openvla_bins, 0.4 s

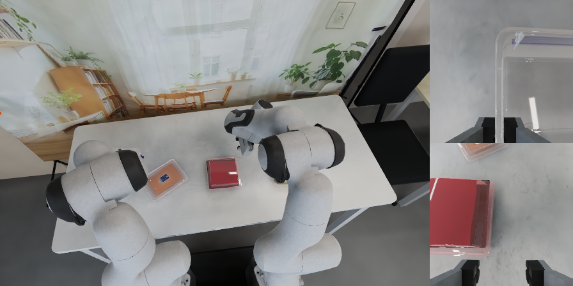R 117 1 1261, -32 55 77, -11 -83 55, 41. L -430 188 1187, 1 47 88, 2 -88 47, 7. Camera 1182, -2 -55 -83

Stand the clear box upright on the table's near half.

128 128 128 128 128 128 136 119 152 112 128 109 99 0
